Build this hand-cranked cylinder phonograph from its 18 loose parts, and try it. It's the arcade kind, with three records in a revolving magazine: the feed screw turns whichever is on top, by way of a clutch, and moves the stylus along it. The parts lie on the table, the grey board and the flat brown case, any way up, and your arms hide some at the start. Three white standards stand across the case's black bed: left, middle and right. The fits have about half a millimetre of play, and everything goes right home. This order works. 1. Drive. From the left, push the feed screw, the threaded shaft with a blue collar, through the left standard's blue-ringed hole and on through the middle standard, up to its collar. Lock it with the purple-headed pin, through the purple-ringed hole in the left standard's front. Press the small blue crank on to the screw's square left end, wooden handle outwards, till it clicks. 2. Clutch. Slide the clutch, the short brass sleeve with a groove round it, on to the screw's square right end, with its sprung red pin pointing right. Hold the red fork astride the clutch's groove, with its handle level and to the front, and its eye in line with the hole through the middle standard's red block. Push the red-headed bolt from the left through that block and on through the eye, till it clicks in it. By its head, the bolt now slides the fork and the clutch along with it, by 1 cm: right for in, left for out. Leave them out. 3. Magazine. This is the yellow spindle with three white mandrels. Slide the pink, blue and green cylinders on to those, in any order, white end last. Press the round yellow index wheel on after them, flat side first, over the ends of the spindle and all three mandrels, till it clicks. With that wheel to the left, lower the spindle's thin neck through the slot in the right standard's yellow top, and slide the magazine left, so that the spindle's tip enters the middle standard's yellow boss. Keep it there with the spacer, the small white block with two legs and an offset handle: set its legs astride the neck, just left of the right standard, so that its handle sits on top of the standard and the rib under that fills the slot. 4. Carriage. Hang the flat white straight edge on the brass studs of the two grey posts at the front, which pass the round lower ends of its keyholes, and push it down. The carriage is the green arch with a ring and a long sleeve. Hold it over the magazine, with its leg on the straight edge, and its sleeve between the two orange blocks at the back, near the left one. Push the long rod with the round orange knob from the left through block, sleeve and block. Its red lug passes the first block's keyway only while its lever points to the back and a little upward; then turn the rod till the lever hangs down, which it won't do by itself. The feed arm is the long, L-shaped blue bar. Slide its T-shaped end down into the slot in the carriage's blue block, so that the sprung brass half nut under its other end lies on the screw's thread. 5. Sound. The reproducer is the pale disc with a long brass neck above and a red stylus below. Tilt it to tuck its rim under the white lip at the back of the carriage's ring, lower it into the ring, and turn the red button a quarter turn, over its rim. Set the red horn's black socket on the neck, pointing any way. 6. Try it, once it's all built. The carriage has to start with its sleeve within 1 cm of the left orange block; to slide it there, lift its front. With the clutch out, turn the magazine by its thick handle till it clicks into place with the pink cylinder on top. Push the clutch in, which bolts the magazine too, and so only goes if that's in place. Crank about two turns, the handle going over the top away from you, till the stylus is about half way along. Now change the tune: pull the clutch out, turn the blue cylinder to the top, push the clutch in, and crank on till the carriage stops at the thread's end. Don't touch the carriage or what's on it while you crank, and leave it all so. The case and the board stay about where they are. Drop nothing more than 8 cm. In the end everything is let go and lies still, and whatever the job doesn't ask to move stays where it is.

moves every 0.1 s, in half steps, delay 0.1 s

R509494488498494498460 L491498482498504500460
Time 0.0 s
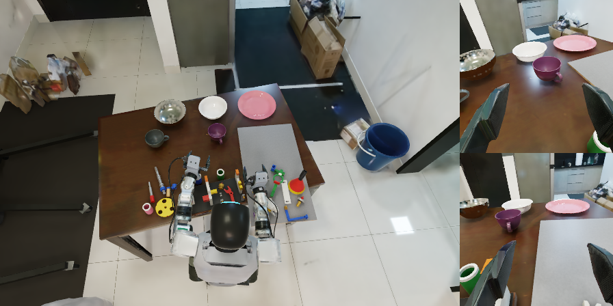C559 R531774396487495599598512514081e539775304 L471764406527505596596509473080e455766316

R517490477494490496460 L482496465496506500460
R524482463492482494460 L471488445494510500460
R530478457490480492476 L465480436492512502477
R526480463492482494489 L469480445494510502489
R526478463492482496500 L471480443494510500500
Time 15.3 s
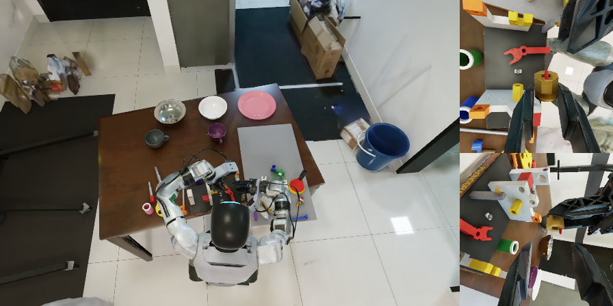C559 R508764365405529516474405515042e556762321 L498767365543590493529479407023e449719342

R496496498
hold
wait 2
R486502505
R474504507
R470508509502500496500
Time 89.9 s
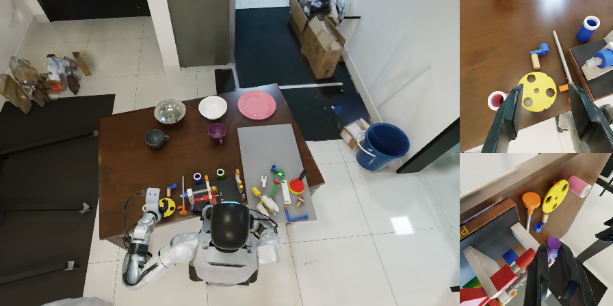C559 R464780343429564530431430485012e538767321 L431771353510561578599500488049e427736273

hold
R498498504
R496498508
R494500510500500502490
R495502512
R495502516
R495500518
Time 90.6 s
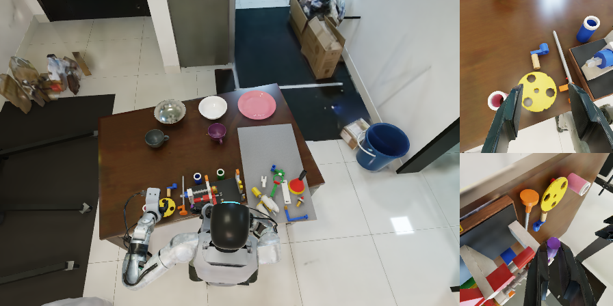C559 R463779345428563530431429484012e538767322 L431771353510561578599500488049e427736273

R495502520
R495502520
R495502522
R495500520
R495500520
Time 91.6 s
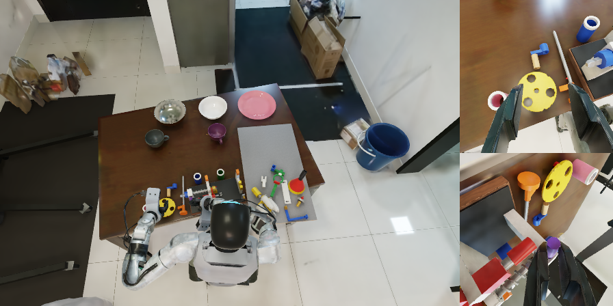C559 R461779353428563530431429484012e536763326 L431771353510561578599500488049e427736273

R500498510
R503498514502504500490
R505498514502506500490
R505498512
R505498512
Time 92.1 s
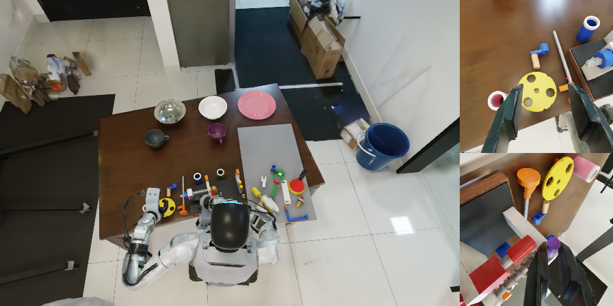C559 R461779354428563530431429484012e536762327 L431771353510561578599500488049e427736273

R505498512
R505498512
R504498510
R504498510
R504498510
R504498510
R504498508
R504498508
R502498504
R500498500500500500490
R500498502500500500514
R500500502500500500508
hold
R495506484500492498500
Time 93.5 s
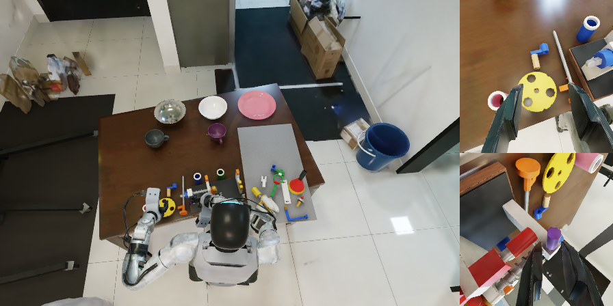C559 R462778356429562533431429487021e536762327 L431771353510561578599500488049e427736273

R495506484498492498500
R495506484498492498500
R495504484498494498500
R495504488
R498502492
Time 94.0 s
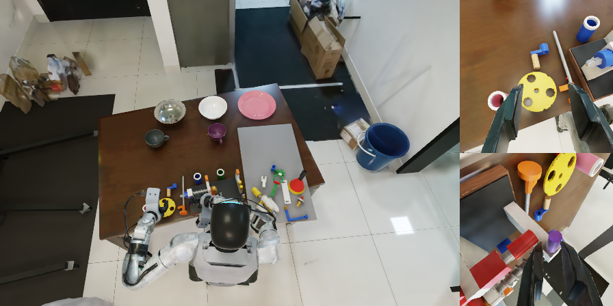C559 R461779356429563532431429486020e536762327 L431771353510561578599500488049e427736273

R498500494
R498500496
hold
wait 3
R514488493
R528476489
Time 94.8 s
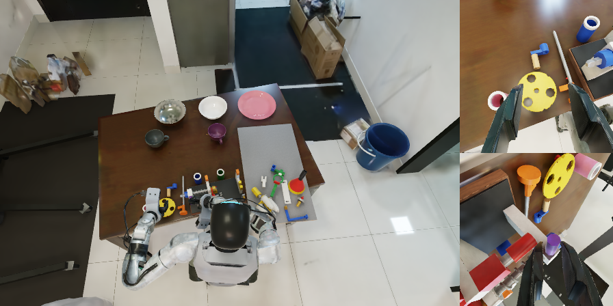C559 R461779355429563531431430485020e536762327 L431771353510561578599500488049e427736273

R556470489498494494530
R578474492495492486530
R604490499491484472518
R614496503488478464500
R625504510484474459500
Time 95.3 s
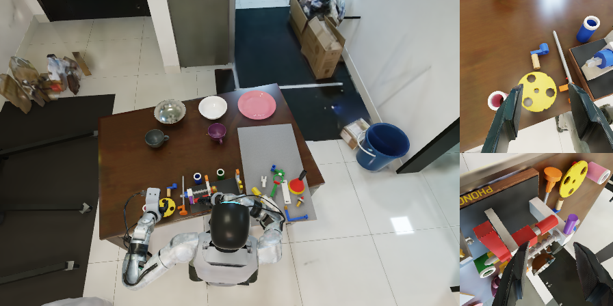C559 R478776353436573525423439483049e546758329 L431771353510561578599500488049e427736273

R625508508482474459500
R629512510480474459500
R629512510482474459500
R631514512482474457500e531420511
R633514512482476457500e519422511
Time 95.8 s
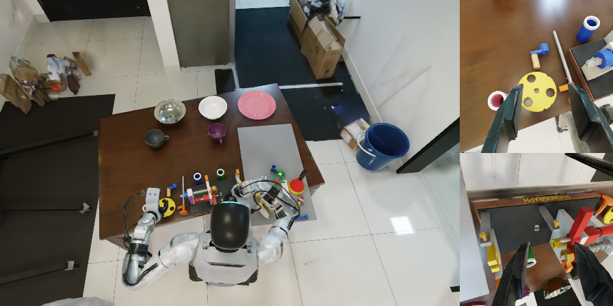C559 R506778356462592506411465470049e558744333 L431771353510561578599500488049e427736273

R637518512480478455500
R634520508478478457500
R625514512484482461500
R615510513486486465500
R599510514490488466500e478418507
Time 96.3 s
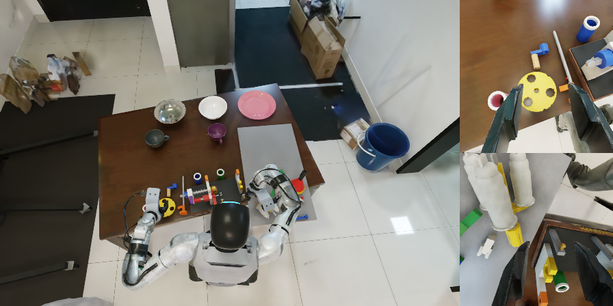C559 R530781358491599490411487455049e558730336 L431771353510561578599500488049e427736273

R601510517492492466500e480446505
R579506514497498476500
R542502510501504488500
R521496511504506496500
R514494509504506498500
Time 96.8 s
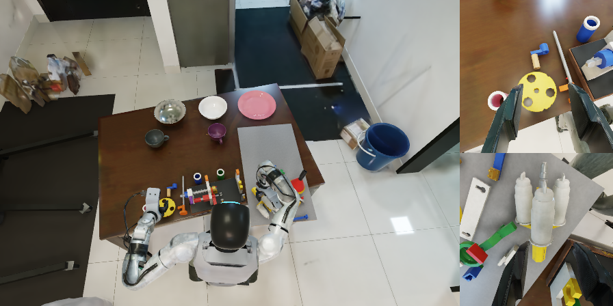C559 R542783359506599484414497448049e555721337 L431771353510561578599500488049e427736273

R513494511504506498500
R512494509506506496500
R510496510504504498500
R502496502
R500498504
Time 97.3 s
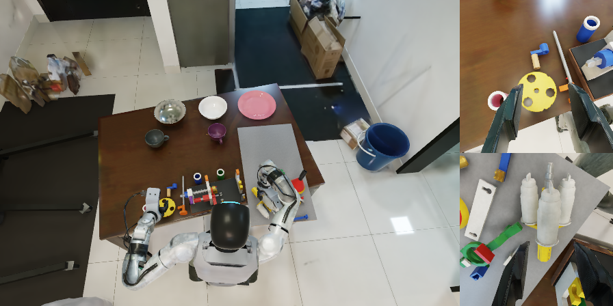C559 R544782360507599486413499450049e555721337 L431771353510561578599500488049e427736273

hold
hold
hold
hold
hold
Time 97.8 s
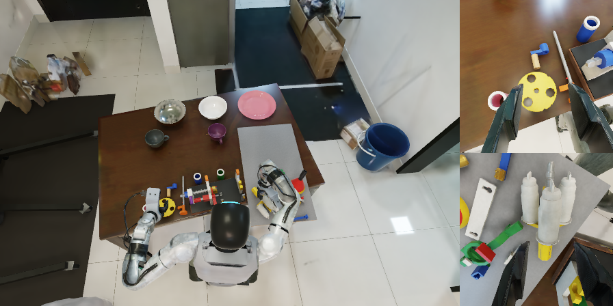C559 R544782360507599486413499451049e555721337 L431771353510561578599500488049e427736273

R502514498
R504528496500498498500
R504538496
R504534494500498500500
R502530494e502498500
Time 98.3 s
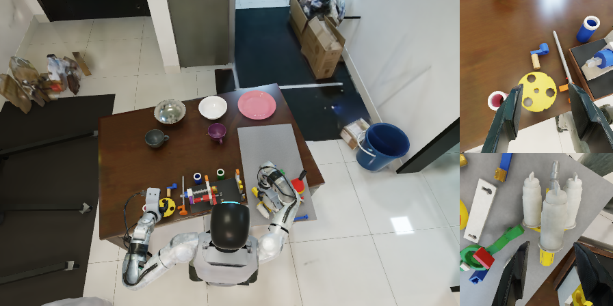C559 R545786360508599487413501450049e555723337 L431771353510561578599500488049e427736273

R502526494e498492500
R502524492498498500500
R500522492
R498520494
R500522492
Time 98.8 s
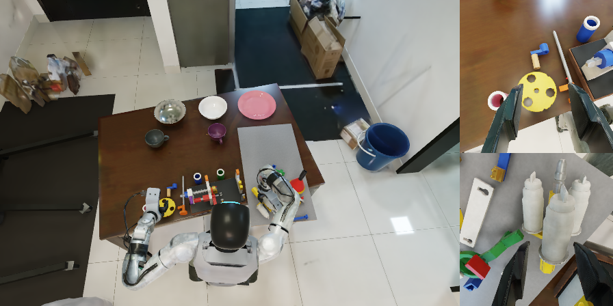C559 R545790360509599488414501448049e555723337 L431771353510561578599500488049e427736273

R502518494
R502510494
R502506496e498492500
R502506494e498492500
R502506494
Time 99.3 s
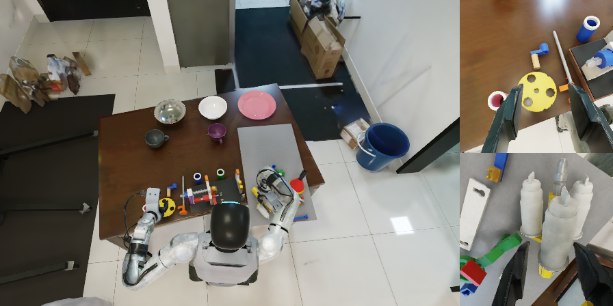C559 R545792360509599488415501448049e555724337 L431771353510561578599500488049e427736273

R500506494
R500504496
R502502498
hold
R500500498500500500466
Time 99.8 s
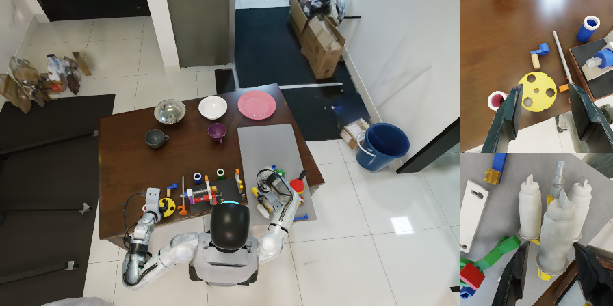C559 R546793359509599487414501448049e555723337 L431771353510561578599500488049e427736273

R500500500500500502466
R498500500500500502479
R502500502502500500490
R502500502502500498489
R500498502502500500489
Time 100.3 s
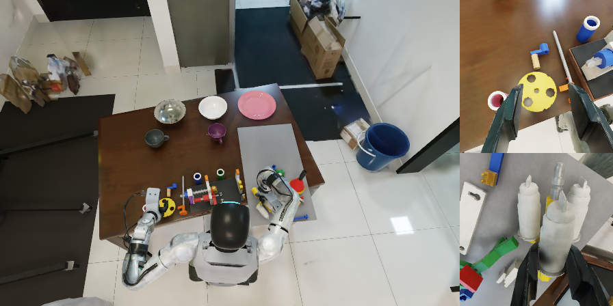C559 R545793359508599487414500449027e555723337 L431771353510561578599500488049e427736273

hold
hold
hold
hold
hold
hold
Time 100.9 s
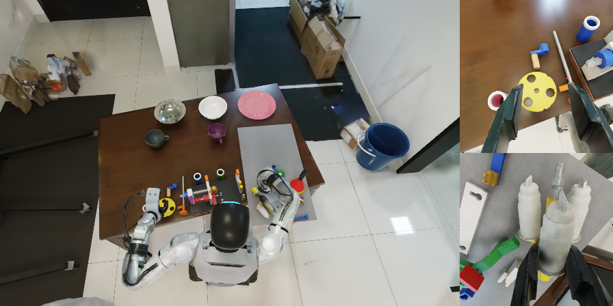C559 R545793359508599487414500449027e555723337 L431771353510561578599500488049e427736273

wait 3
R492484500
R484466499
R482456499509502514490
R482458497517504527490
R486468497528512541490
R480476501536514548490
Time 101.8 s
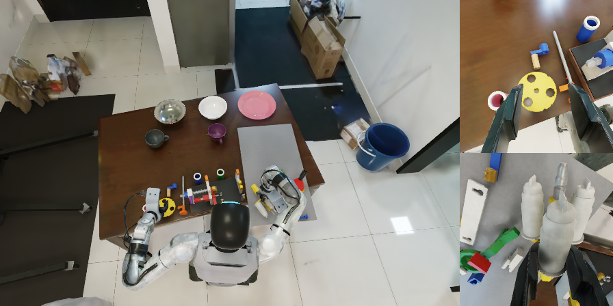C559 R544786359498600494412495453027e561719332 L431771353510561578599500488049e427736273

R480480503538524550490
R474482503536528550490
R474482507532536547490
R474482509530542545490
R478482511524550543490
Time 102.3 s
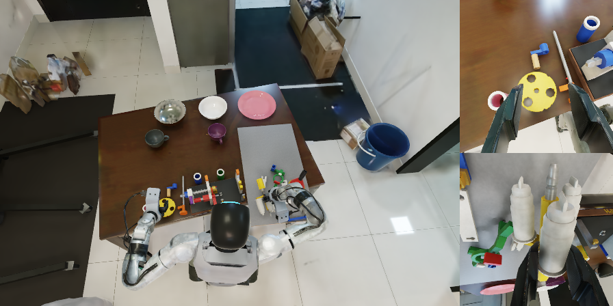C559 R545783358468592523407475472027e577720315 L431771353510561578599500488049e427736273

R482482509520554541490
R484482509514558537490
R486484507508560534490
R490490504499562532490
R492494502493564530490
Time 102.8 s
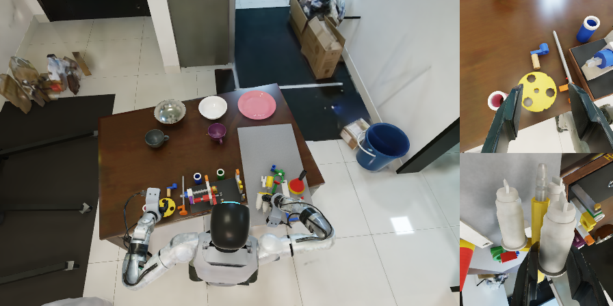C559 R543780359462579548412453508027e581721303 L431771353510561578599500488049e427736273

R496496500487566527490
R498498498483566525490
R500500496477566523490
R500504494473564521490
R500506494467562520490
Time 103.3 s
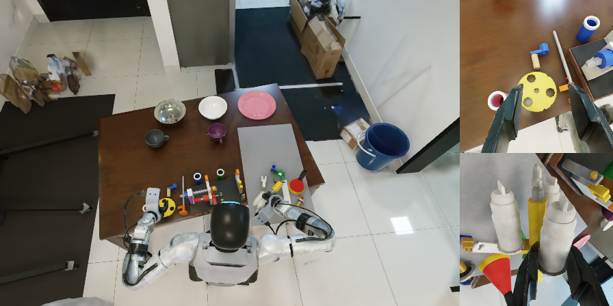C559 R543780359475579555437443553027e581722303 L431771353510561578599500488049e427736273

R502502498467560518490
R502502498463558516490
R502504496461556516490
R502506496457554516490
R506506498457554514490
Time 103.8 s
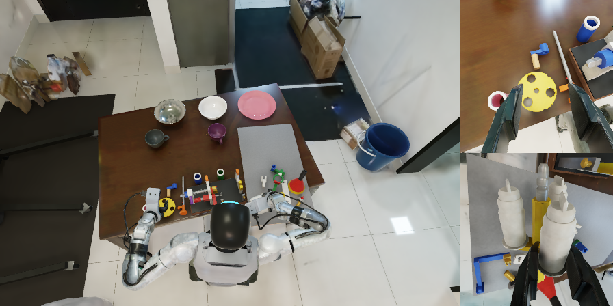C559 R542781357485591538474459588027e579723311 L431771353510561578599500488049e427736273

R506506498455552514490
R504506498453550514490
R504510500458542512490
R502516502462536510490
R500528504478524507490e489528521
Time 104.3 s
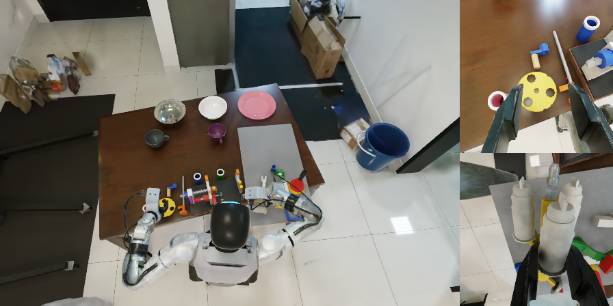C559 R543784356486599509510492599027e575724320 L431771353510561578599500488049e427736273

R500540504490514504490e494534510
R500526504
R501504512
R498496510
R498498508
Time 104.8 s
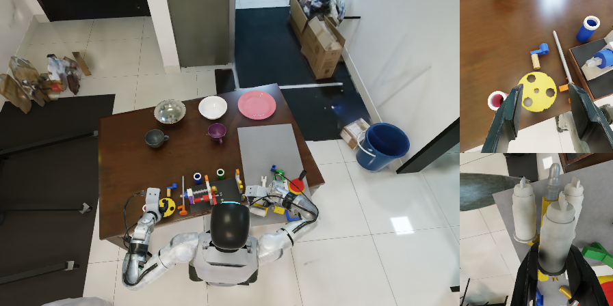C559 R543789355484599501519502598027e574728322 L431771353510561578599500488049e427736273

R498498508
R500498508
R500500506
hold
hold
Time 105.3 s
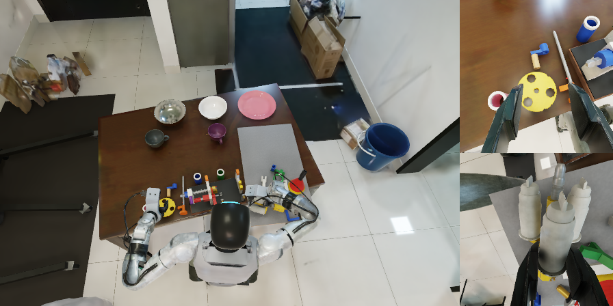C559 R543789356484599503519500598027e574728322 L431771353510561578599500488049e427736273

hold
hold
hold
hold
hold
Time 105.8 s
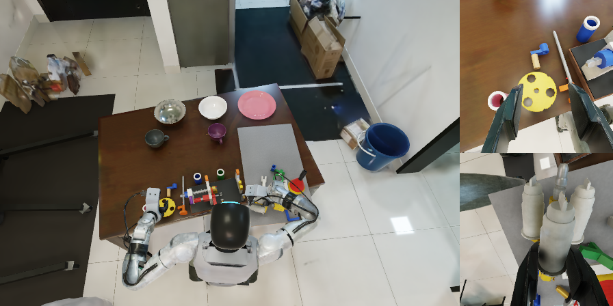C559 R543789356484599503519500598027e574728322 L431771353510561578599500488049e427736273

hold
hold
hold
hold
hold
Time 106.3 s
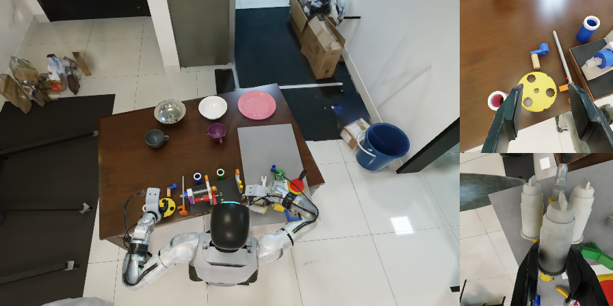C559 R543789356484599503519500598027e574728322 L431771353510561578599500488049e427736273

R500502500
R500506500
R500510500502500500490
R500510500
R502510500504500502490
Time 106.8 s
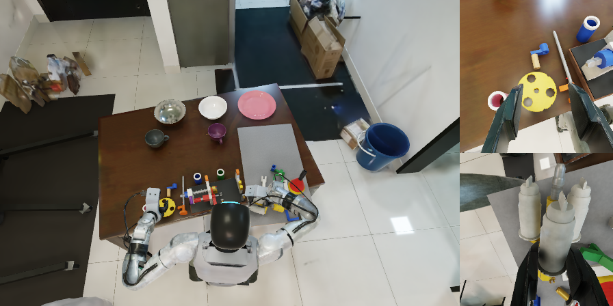C559 R543790356484599503519500598027e574729322 L431771353510561578599500488049e427736273

R502510502
R500510502504502502490
R500508502
R500506500
R500504498
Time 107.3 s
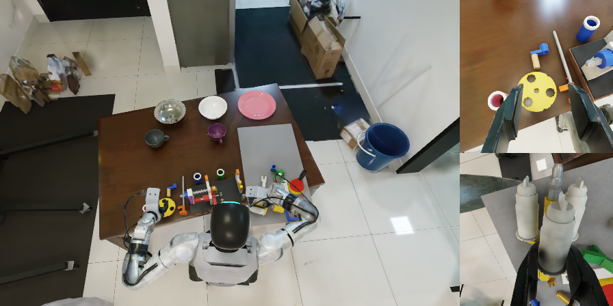C559 R543792356483598506520497598027e574730322 L431771353510561578599500488049e427736273

R500504496
R500504494
R500504494
R500504496
R500504496
R500502496
R500502496
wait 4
R500500500
R500500500500500500517
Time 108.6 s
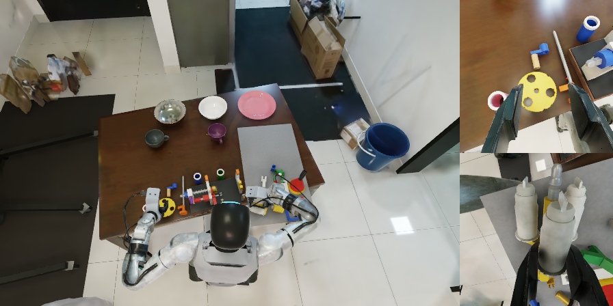C559 R543792356483598507520497598027e574730321 L431771353510561578599500488049e427736273

R500500500500500500517
R500498500500500500512
hold
hold
hold
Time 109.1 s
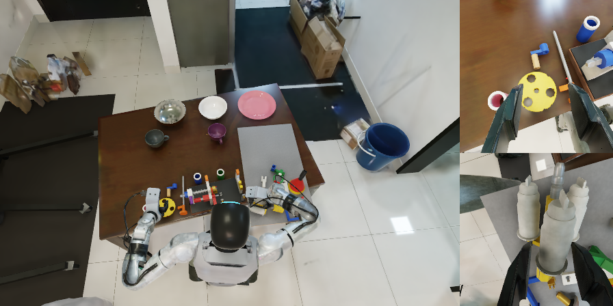C559 R543793356483598507520497598043e574730321 L431771353510561578599500488049e426737275

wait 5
R502484500 L509498518498500500508
R504468500 L518496533496500500508
R518464495500498510506 L536500552492498498505
R532470491503498522506 L545508560488496499500
R550496490506494538500 L563518569482494497500
R558522489506492550500 L571528573476494497500
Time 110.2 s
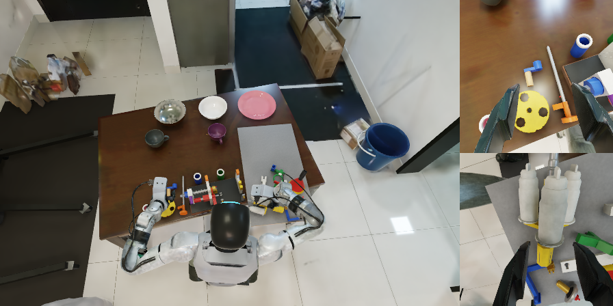C559 R549787355477597508521497598049e577727316 L438768365509561578599501487057e424738288

R558530491508492552500 L579536572474494499500
R554524498510494548500 L581544568470494501500
R546514502512496538500 L587552560468494501500
R540510504509498530500 L589554558470494503500
R524502503507500518500 L591552554472494505500e595532602
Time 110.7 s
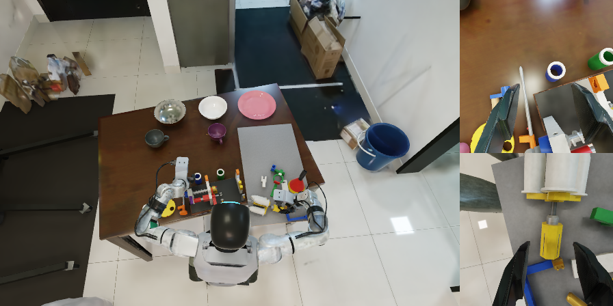C559 R561794352446584508518502598049e580732309 L459772384509571570599497490057e430743318

R514498503504502508500 L593550554474494507500e606524591
R506498500 L592548550478494509500
R504500498 L584544546482492511500
R502502496 L580542534484494509500
R502502496 L573538527486494507500
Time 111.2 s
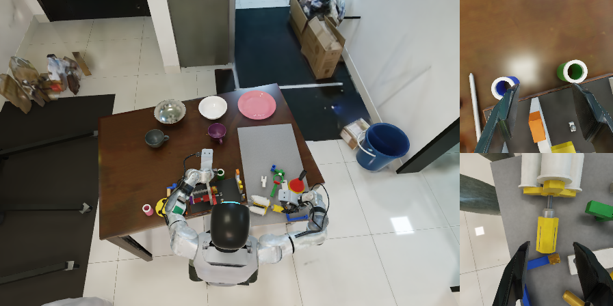C559 R563794353442581510518500598049e579735310 L482783394506583556600496494057e452747336

L557530513492496506500
L542522504496498506500
L524506505
L516492507
L510484510506504502500
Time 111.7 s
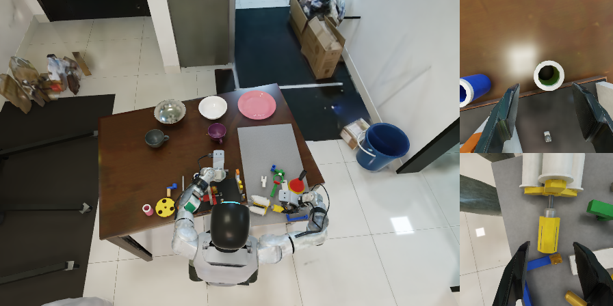C559 R563794353441580510518501598049e579735310 L491791395502588548600498499057e464745340

L512482509506504502500
L514482509506504502500
L512482509506504502500
L508488506
L504494504
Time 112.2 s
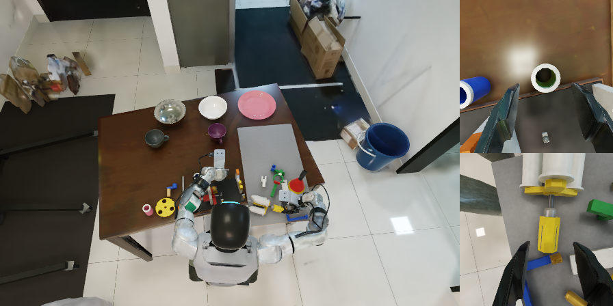C559 R563794353441580510518501598049e579735310 L492790396503587550600498498057e465745341

L504494504
L504496502
hold
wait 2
R494514500 L500514502500504500500
R488526503500502500500 L500528506
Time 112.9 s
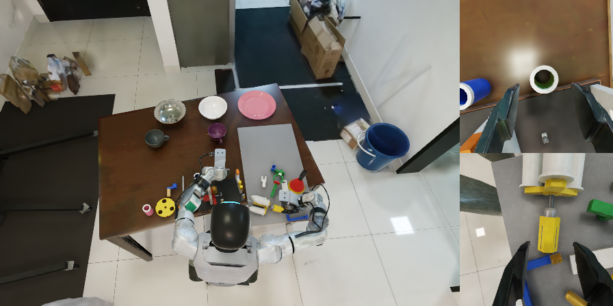C559 R563794353441580510518501598049e579736310 L493789396503586551600499497057e466744341

R484534503 L498536508498504502500
R486534501 L494534508
R490532498498502498500 L492530508498502502500
R494526498 L492526506
R494522496 L492522504
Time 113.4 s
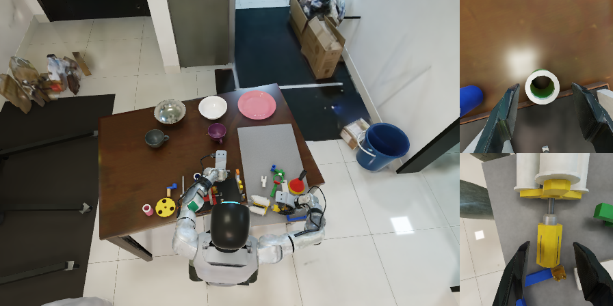C559 R560800354441580512521500598049e578739311 L494796398504586550600499493057e468744341

R494522496 L492520504
R492520496 L494518504
R492520498 L494518504
R494516496 L492514504
R498512496 L490508502
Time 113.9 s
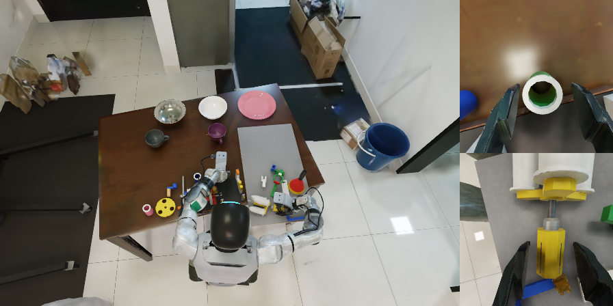C559 R558803354441580513522500598049e578740312 L494799398505587550600499493057e471743341

R500508496 L492504500
R500506496 L496502500
R498506494 L494502500
R498506494 L494504500
R498504494 L494502500
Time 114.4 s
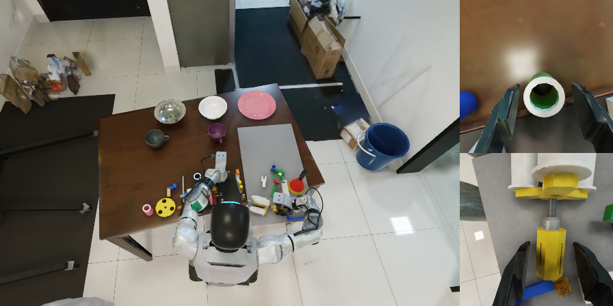C559 R559804354441580513522500598049e577741312 L493800399504587550600499493057e472743341

L494502500
hold
hold
R500500500500500498467 L500500500500500500466
R500500500500500498467 L500500500500500500467
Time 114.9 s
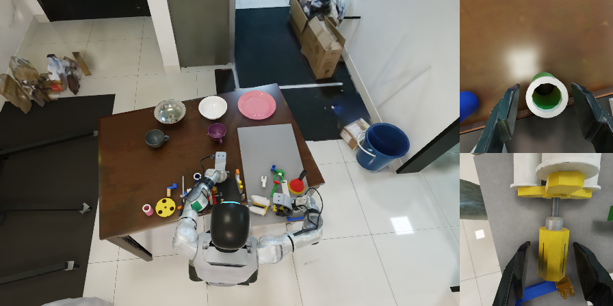C559 R558805353442580512521501598043e577741312 L493800399504587550600499494051e472743341

R500500500500500500479 L500500500500500500480
R502498502500500500490 L500500500500500500489
R500498502500500500490 L500500500500500500489
R500498502500500500490 L500500500500500500489
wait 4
R500480502 L500480500
R498460502 L500462500
R480444507516502507490 L505440484506512490490
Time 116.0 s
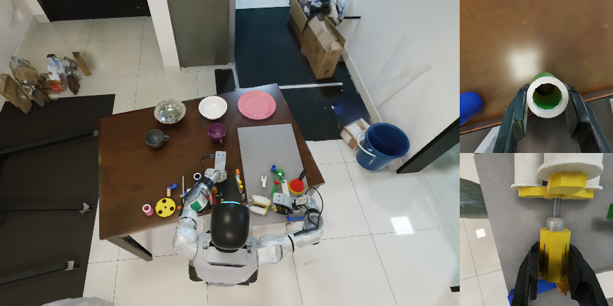C559 R559803353443581512521501598027e578740311 L492798399502586551600501494036e470743341

R456440512533504513490 L509428468509524482490
R435436521551506520490 L514412451521540473490
R419434526561506523490 L525402441529552467490
R413432528569506525490 L523402435532556462490
R411428528571506525490 L525400433532558461490
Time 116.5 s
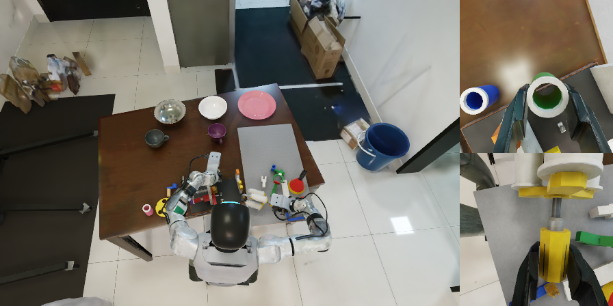C559 R551792356439570537528476593027e581732304 L489784391524578557596491472036e450747335

R415426528571506525490 L521406431532558459490
R417426524571506525490 L515408433532558461490
R427432519565504523490 L507410438536554460490
R431436515559504521490 L505410440536554460490
R447446512547502516490 L501414440538552460490
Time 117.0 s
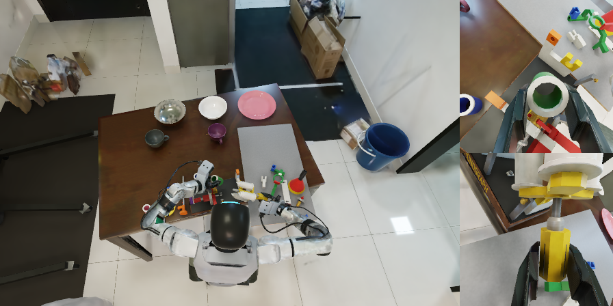C559 R536780362435535567539439569027e582733302 L491768375567554550570476432036e432745321

R458456510537502512490 L499416442538552460490e473500439
R474472505522502509490 L495422442540550462490
R484482499512500507490 L489428442540550464490
R490486496506500506490 L492444450535544468490
R490486496504498506490 L492460458531536473490
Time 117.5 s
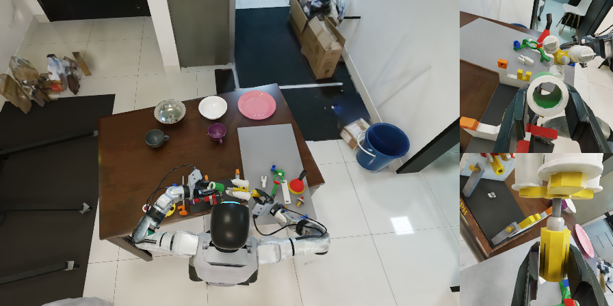C559 R530775364435518574544430556027e581736303 L491754360594520526530482406036e426745309

R490488496502498506490 L507488478519520483490
R492488498502498506490 L520510495510506492490
R492490498 L516514503
R496494498 L504508504
R498496498 L494502506
